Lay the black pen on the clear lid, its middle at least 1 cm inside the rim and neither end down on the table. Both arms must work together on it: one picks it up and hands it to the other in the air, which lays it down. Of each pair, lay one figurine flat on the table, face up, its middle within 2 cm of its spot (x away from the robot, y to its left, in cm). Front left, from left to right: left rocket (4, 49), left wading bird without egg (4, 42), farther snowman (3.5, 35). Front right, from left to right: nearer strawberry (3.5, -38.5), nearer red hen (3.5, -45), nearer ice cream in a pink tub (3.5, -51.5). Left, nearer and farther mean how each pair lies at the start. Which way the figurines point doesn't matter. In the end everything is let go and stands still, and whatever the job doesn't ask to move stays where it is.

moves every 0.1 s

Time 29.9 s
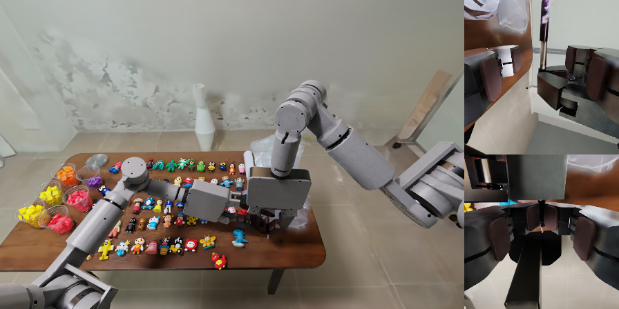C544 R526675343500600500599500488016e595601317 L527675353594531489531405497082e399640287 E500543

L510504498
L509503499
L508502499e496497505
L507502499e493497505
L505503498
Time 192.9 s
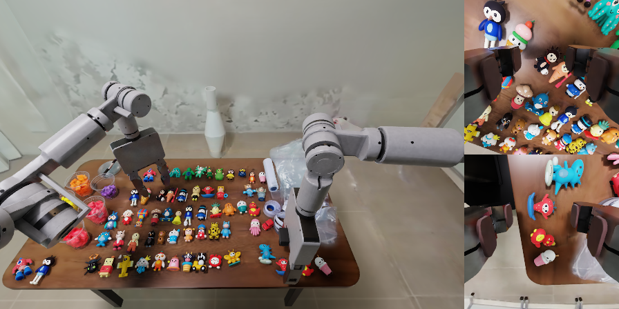C543 R542681322500600500508500600101e623560323 L419683398500600503580498560080e388594320 E500543

L528500502499476499500e527497503
L529500500499476499500e526497502
L529500498499477499500e526496502
L527500498499478499500e525496501
L526500497499479499500e525495501
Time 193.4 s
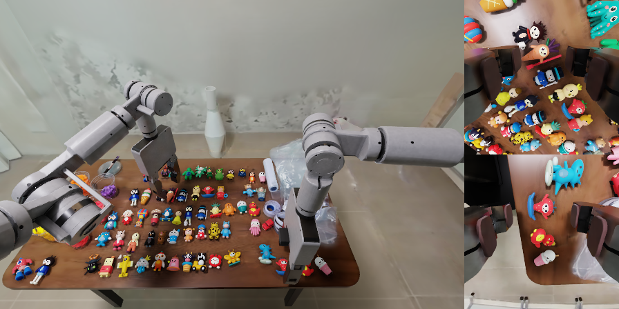C543 R542681322500600500508500600101e623560323 L433683398501600502545498589080e402592321 E500543

L525500496499481500500e524495500
L522500495498484500500e522494500
L519500495499486500500e518494500
L516499496499489500500e513497499
L511500497499492500500e511497500
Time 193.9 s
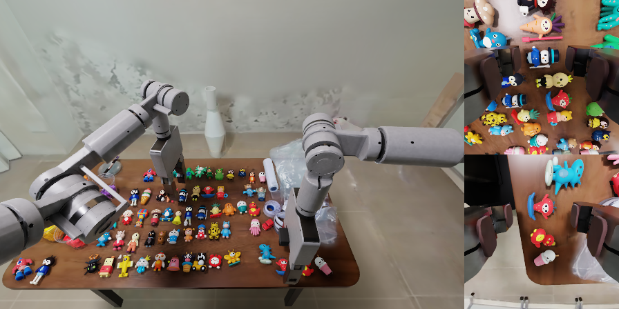C543 R542681322500600500508500600101e623560323 L443683396500600500518500598080e411589321 E500543

L506501498500495500500e506499499
L503501499e502501500
hold
hold
hold
hold
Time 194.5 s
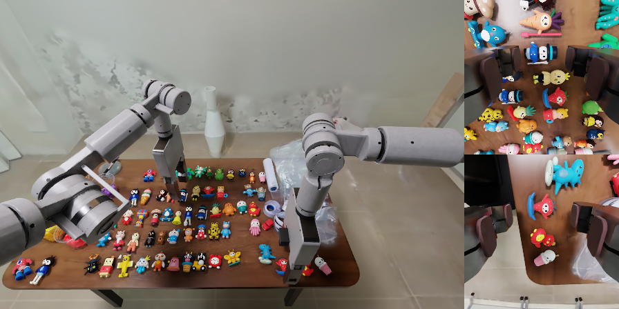C543 R542681322500600500508500600101e623560323 L444682396500600500516500599080e412589321 E500543

L500504499500501500513
L500508498500501501513
L500509497
L500506498e493500502
L500506499e491498503
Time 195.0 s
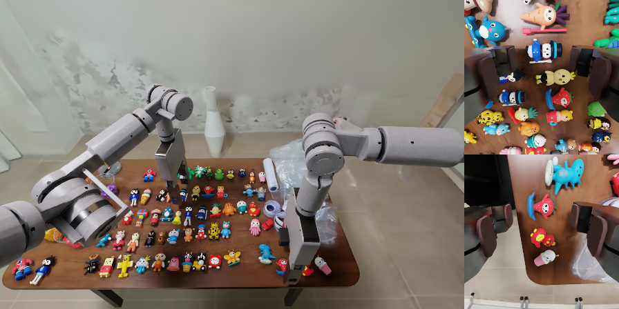C543 R542681322500600500508500600101e623560323 L445686394500600500517500599093e411591321 E500543

L497507501
L499507500
L499506500
L500505500
L500505500e495497502
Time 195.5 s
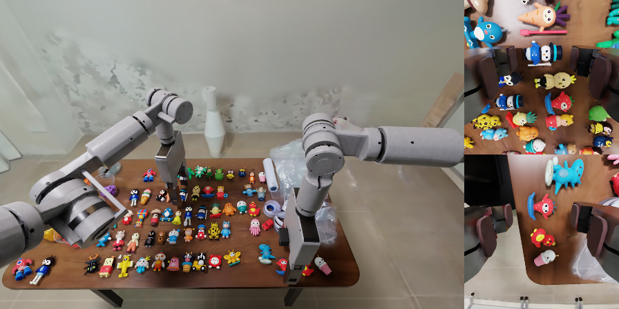C543 R542681322500600500508500600101e623560323 L445689395500600500517500599094e410591321 E500543

L500505500e494496503
L497505501
L499505500
L500505500
L500505500
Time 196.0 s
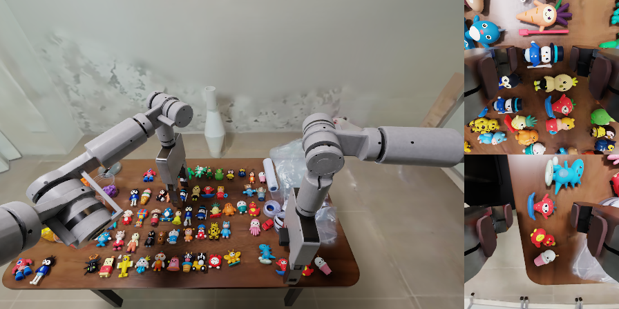C543 R542681322500600500508500600101e623560323 L445691395500600500516500599094e408591321 E500543

L500505500
L500505500e495496502
L500505500e495495503
L498503500
L499502500
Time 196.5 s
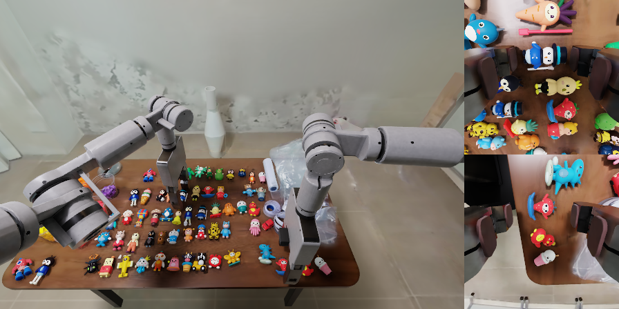C543 R542681322500600500508500600101e623560323 L445694394500600500517500599094e407591322 E500543

L500502500
L500502500
hold
L500502500
Le497495503
Le496494503
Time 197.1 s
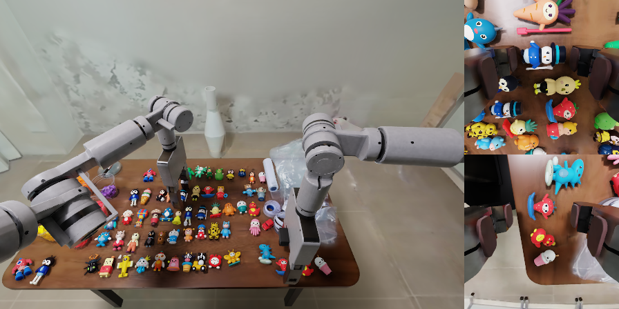C543 R542681322500600500508500600101e623560323 L445694395500600500517500599094e406590322 E500543

L498501501
L499502501
L500500500
L500500500
hold
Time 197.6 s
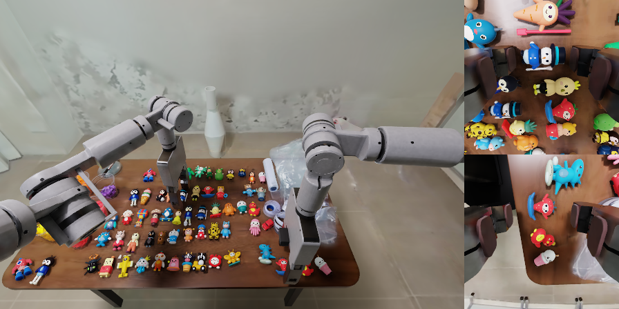C543 R542681322500600500508500600101e623560323 L445694395500600500516500599094e406590322 E500543

hold
hold
L500499500
L500499499
L500499499500500500460
L500500500500500500460
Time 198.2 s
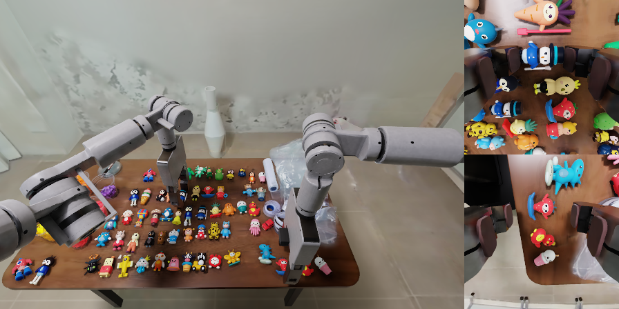C543 R542681322500600500508500600101e623560323 L445694395500600500517500599055e406590322 E500543

L500501500500500500480
hold
hold
L500501500500500500506
hold
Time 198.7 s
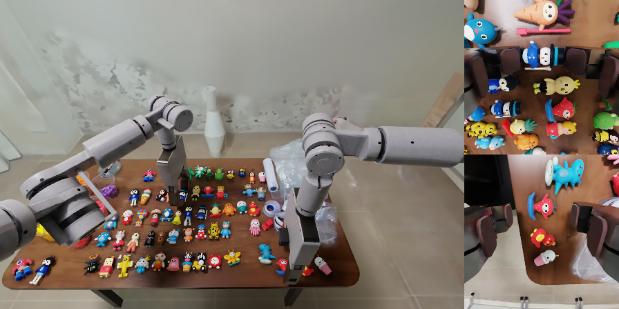C543 R542681322500600500508500600101e623560323 L445694395500600500517500599042e406590322 E500543

hold
hold
hold
L500495500
L500490500
L500483501
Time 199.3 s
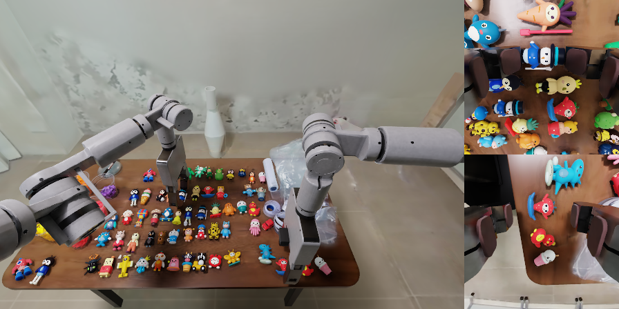C543 R542681322500600500508500600101e623560323 L445692394499600500517500599042e405589322 E500543

L500477501e493488505
L501475501e494487505
L499474502
L500475501
L500475501
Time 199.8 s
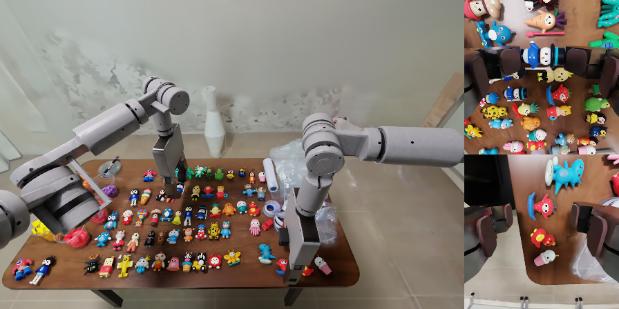C543 R542681322500600500508500600101e623560323 L445679394499600500517500599042e404583324 E500543

L501485501
L501496502
hold
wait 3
Le498502500
L499499501501503500500e499504499
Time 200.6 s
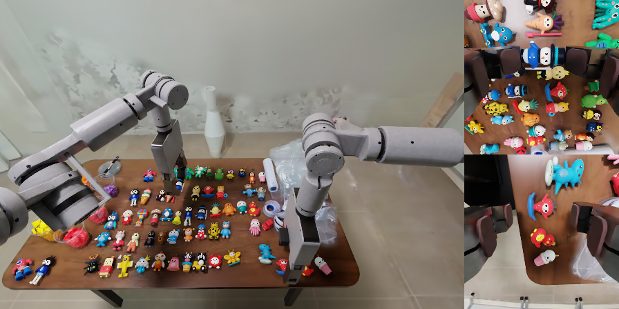C543 R542681322500600500508500600101e623560323 L445676395499600501517500598042e404581325 E500543

L497498503502506501500e499507498
L498496505502508501500e502507498
L495496506503510502500e502508498
L495493508504512502500e501511497
L493492509504513502500e503512496
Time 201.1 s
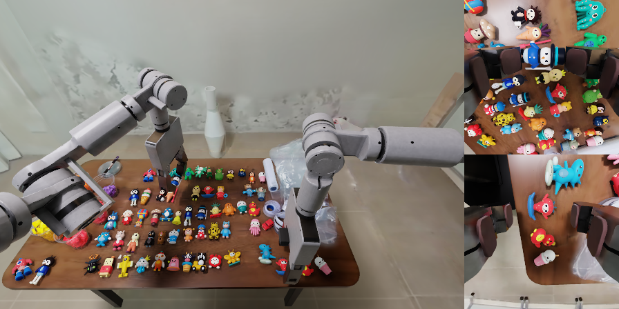C543 R542681322500600500508500600101e623560323 L441672399496600507536495593042e404586323 E500543

L491491509504514503500e504513495
L488490509504515504500e504514495
L484488509505515504500e504516494
L480487509505515505500e504518493
L476488508504514506500e505517492
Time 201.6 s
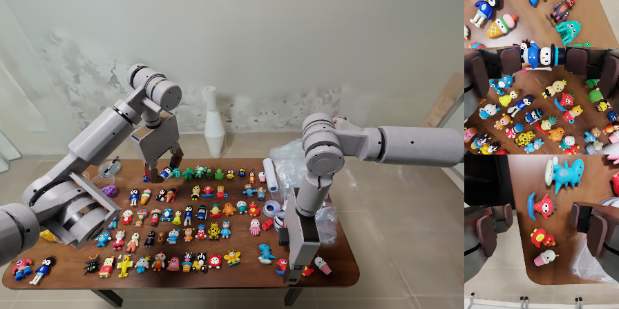C543 R542681322500600500508500600101e623560323 L431665404490598517562492578042e406594320 E500543

L472487505504513506500e505518491
L467487501503512506500e505520490
L462489497502511507500e506519489
L458490492501510507500e506520488
L454491486500508507500e505519488
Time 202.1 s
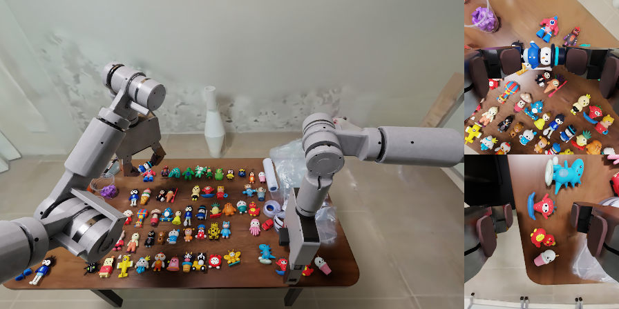C543 R542681322500600500508500600101e623560323 L410658403481595524578499562042e409604315 E500543

L451494479499506507500e505519487
L451498472497505507500e506520486
L449500464496504507500e506518486
L451503458494503506500e506518486
L454506452493502504500e506516486
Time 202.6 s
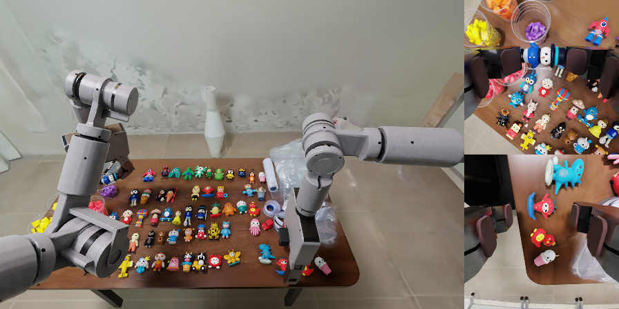C543 R542681322500600500508500600101e623560323 L382657384471594519583515554042e412613307 E500543

L457508446492501504500e506516485
L462510443491500503500e506515486
L467510441491499502500e505513487
L472510440491498501500e505513487
L478510441491498500500e505511487
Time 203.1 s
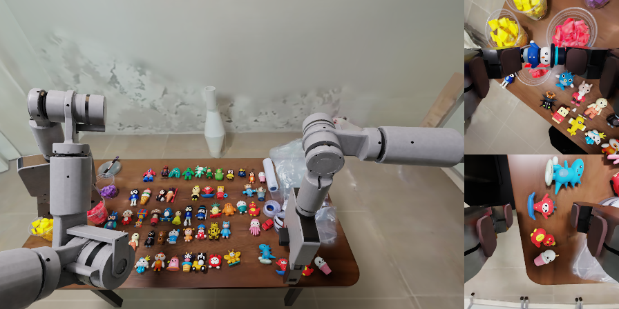C543 R542681322500600500508500600101e623560323 L363661352466594503581528551042e415621300 E500543

L484510444492499499500e505510488
L489509447492498499500e504509489
L492508452492498499500e503508491
L495506461494499498500e503506493
L498505468495499498500e503505494
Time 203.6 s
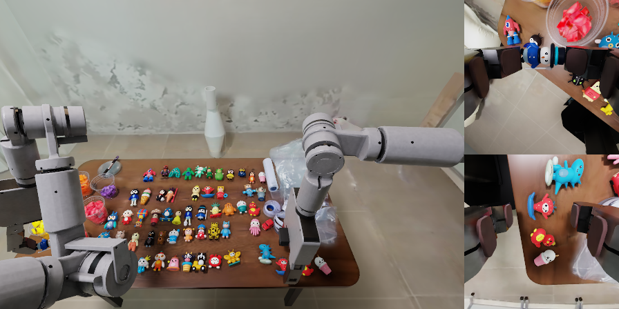C543 R542681322500600500508500600101e623560323 L358665327469594489581533549042e417625295 E500543

L499503477497499499500e502504495
L499502488e501502497
L500501495e501501499
hold
hold
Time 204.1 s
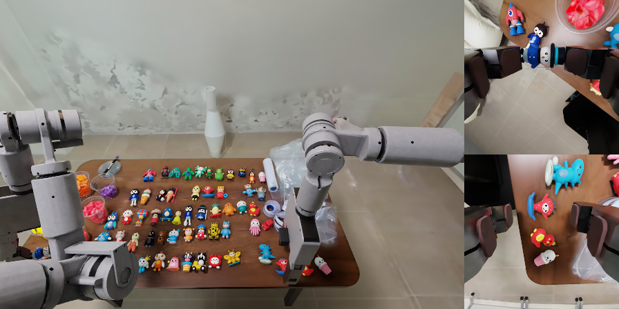C543 R542681322500600500508500600101e623560323 L358666322469594487581533549042e417626294 E500543

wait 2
L500503500499499499500e497499502
L499512500499497496500e491500503
L497520498499495492500e484501503
L496526497499493489500e478502503
L498528497499491488500e475502502
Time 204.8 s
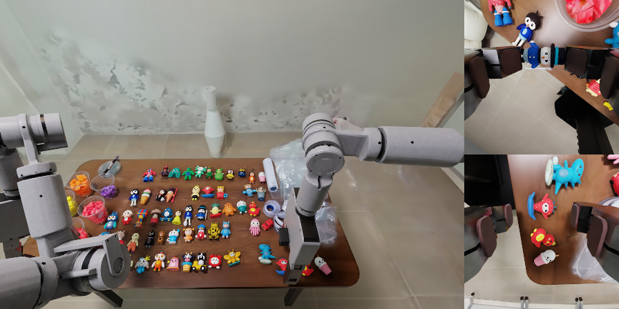C543 R542681322500600500508500600101e623560323 L358676321484597483580523555042e410626295 E500543

L500526497500490487500e474502502
L503522498501491487500e477501501
L502515499501492490500e482500501
L501509500500495494500e489500501
L501503500e495500500
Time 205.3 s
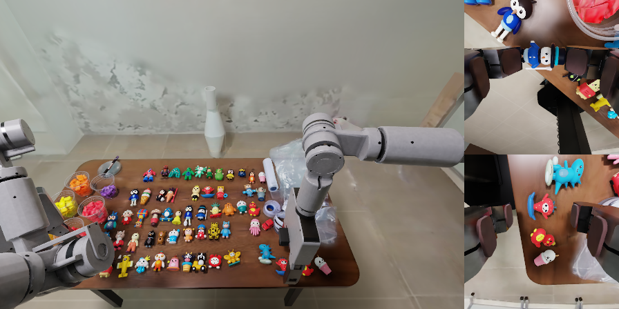C543 R542681322500600500508500600101e623560323 L359685320504598483576508565042e401627295 E500543

hold
hold
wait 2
L500505500
L501511499
L502513498
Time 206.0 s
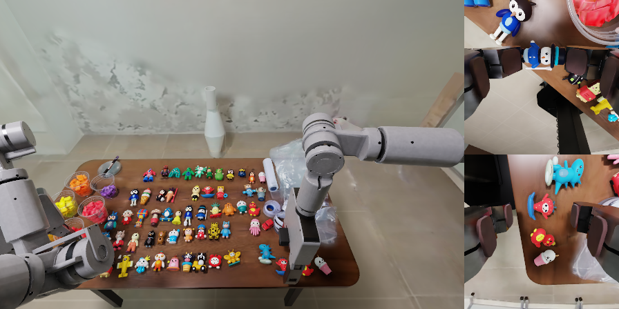C543 R542681322500600500508500600101e623560323 L359687321503599483575508565042e401628294 E500543

L501514499
L500510500
L500507499
L500507499e507501498
L501506499e506500499
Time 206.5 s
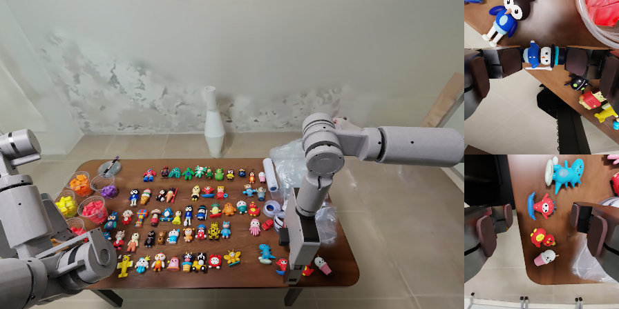C543 R542681322500600500508500600101e623560323 L359692320503599483575509565042e403629292 E500543

L502503500
L500501500500500500513
L500501500500500500513
L500501500500500500513
L500501500500500500511
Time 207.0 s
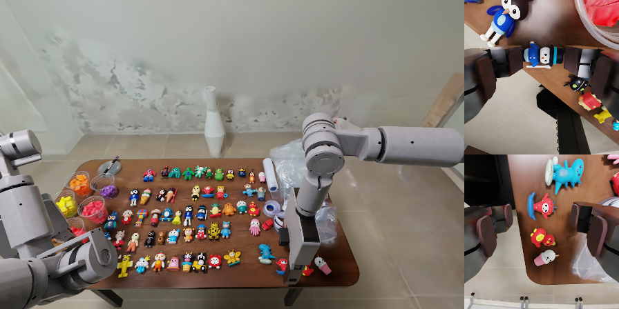C543 R542681322500600500508500600101e623560323 L359692320503599483575508565061e403629292 E500543

L500500500500500500514
L500500500500500500509
L500501500500500500513
L500501500500500500510
L500501500500500500509
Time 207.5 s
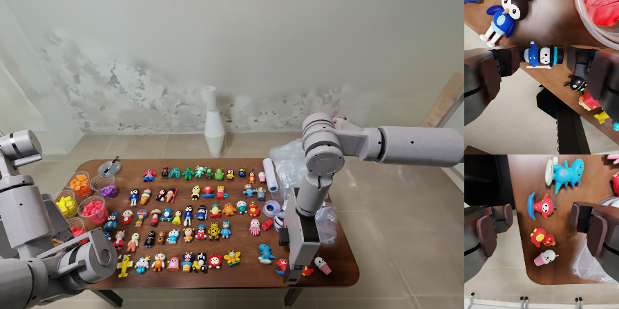C543 R542681322500600500508500600101e623560323 L359692320503599483575508565085e403629292 E500543

L500500500500500500506
hold
L500500500
L500496500
L500492500
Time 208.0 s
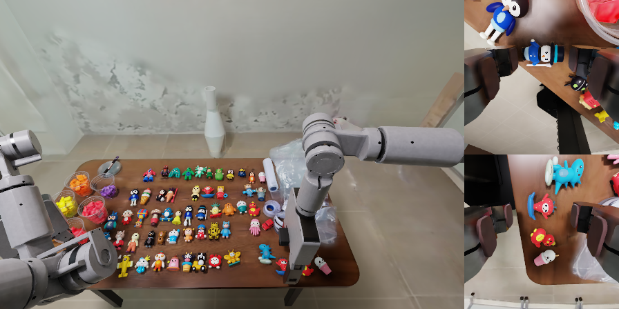C543 R542681322500600500508500600101e623560323 L359692320504598483575509565090e403629293 E500543

L500477500
L500464501
L499461503
L499461502
L499473502501500500510e503482517
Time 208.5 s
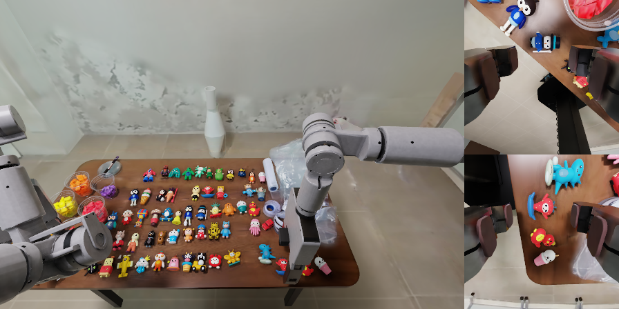C543 R542681322500600500508500600101e623560323 L359674319504598483575509565093e400622300 E500543

L499484502501500500510e508486512
L502489501
L500489501
L500494501
Le505497502
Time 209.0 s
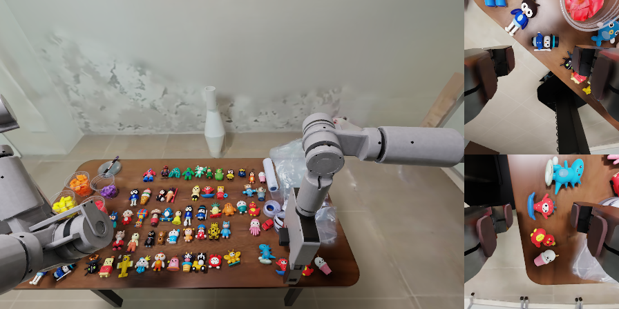C543 R542681322500600500508500600101e623560323 L359669320504599483575508565100e401618304 E500543

Le505498502
hold
hold
hold
hold
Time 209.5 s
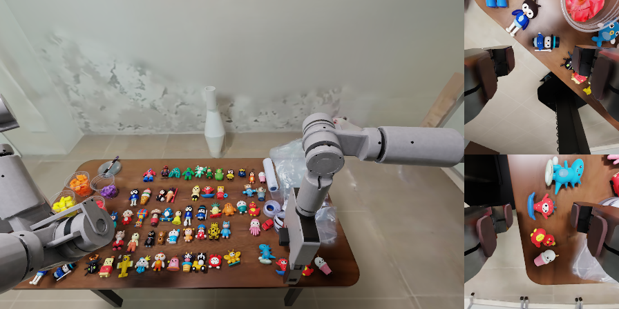C543 R542681322500600500508500600101e623560323 L359669320504599483575508565100e402617304 E500543

hold
hold
hold
hold
hold
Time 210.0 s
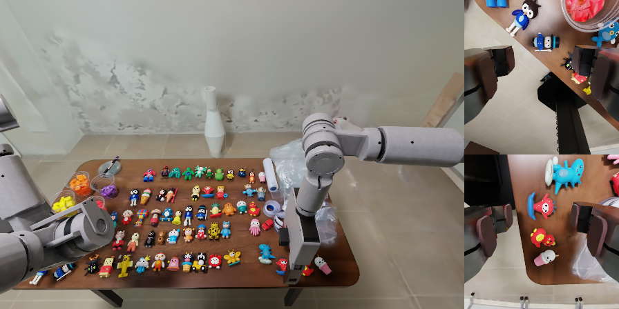C543 R542681322500600500508500600101e623560323 L359669320504599483575508565100e402617304 E500543

hold
hold
hold
hold
hold
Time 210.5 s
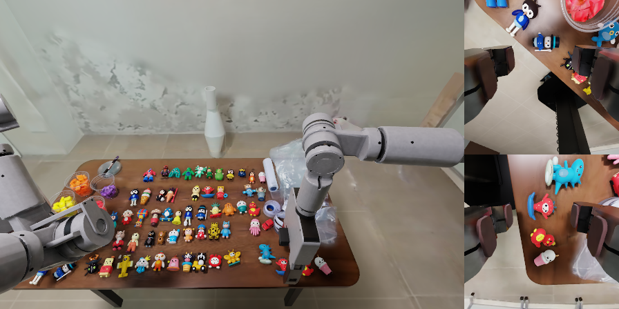C543 R542681322500600500508500600101e623560323 L359669320504599483575508565100e402617304 E500543

done
